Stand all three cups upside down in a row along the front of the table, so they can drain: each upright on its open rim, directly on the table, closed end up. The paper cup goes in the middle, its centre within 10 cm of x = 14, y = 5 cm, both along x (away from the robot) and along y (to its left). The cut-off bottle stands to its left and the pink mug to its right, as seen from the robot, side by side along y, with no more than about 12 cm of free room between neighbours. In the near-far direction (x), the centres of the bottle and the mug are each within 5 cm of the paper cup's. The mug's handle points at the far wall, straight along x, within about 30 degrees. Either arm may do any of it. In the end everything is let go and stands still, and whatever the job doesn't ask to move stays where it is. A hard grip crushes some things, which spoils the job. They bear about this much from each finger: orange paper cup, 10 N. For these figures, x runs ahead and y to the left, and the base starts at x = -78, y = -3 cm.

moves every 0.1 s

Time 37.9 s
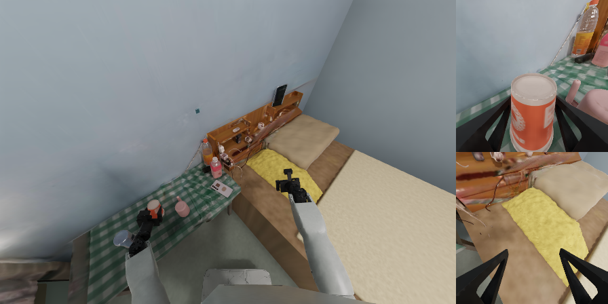C546 R592685365509562578599484501089e582655214 L388697325485519597599512512072e471654201 E500547

L499511462520495490500e497496475
L506522470514498493500e487497474
L503530470507500497500
L490521476
L495507490e492499492
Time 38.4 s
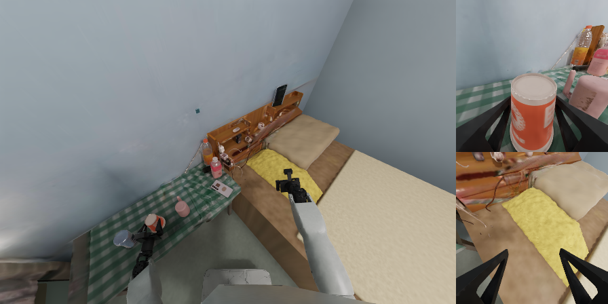C546 R592685365509562578599484501089e582655214 L390707312482504598598499518072e470653194 E500547

L500498501e494499494
L499496502
L497497499
L497497499
L498498499
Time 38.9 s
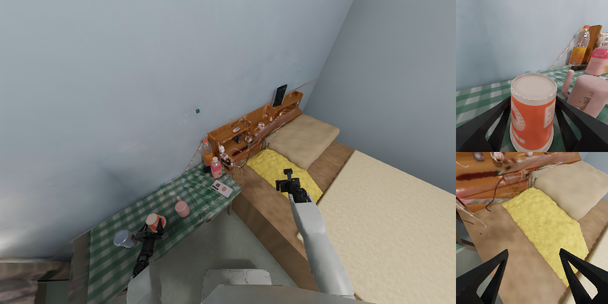C546 R592685365509562578599484501089e582655214 L390707313483503599599499517072e469653193 E500547

hold
hold
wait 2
L500503500
L500506500
L500507501e486499492
